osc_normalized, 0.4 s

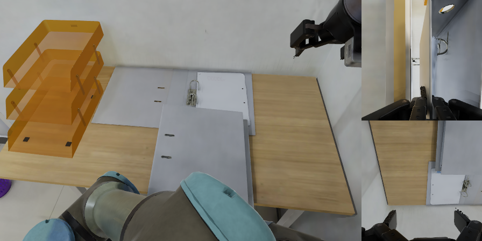R 383 -237 428, 48 -1 -88, 2 100 0, 87. L 206 -1 32, 99 8 8, -8 -1 100, 5. Camera -88 0 774, 62 9 -78, 9 -99 -5

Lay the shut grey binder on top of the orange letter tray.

[0.000, 0.000, 0.000, 0.000, 0.000, 0.000, -0.99, 0.334, 0.029, 0.295, 0.008, -0.048, 0.016, 1.00]
